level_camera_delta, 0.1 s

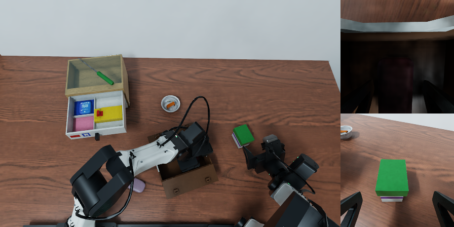R 306 790 274, -28 42 86, 94 -5 33, 90. L 69 856 246, 29 95 9, 31 -1 -95, 61. Camera 879, -1 89 46, 100 1 0

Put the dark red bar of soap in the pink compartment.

R493520493496500505501 L500500500500500500501
